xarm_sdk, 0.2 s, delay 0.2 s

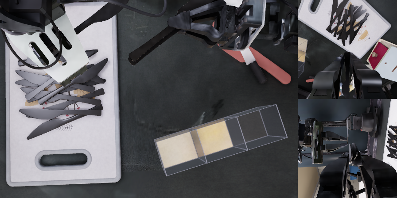R 31 -50 220, 12 99 0, 0 0 -100, 10. L -10 126 235, 0 0 -100, 79 62 0, 10. Camera -116 -2 709, 7 -2 -100, 0 -100 2
right.set_servo_cartesian([30.6, -50.1, 220.4, -90.0, 0.2, -7.0])
right.set_gripper_position(136)
left.set_servo_cartesian([-10.5, 125.7, 234.6, 179.9, -0.2, 128.2])
left.set_gripper_position(133)

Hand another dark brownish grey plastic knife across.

right.set_servo_cartesian([30.5, -50.1, 220.4, -90.0, 0.2, -7.0])
right.set_gripper_position(502)
left.set_servo_cartesian([-9.8, 118.6, 236.2, 180.1, 0.2, 128.1])
left.set_gripper_position(37)
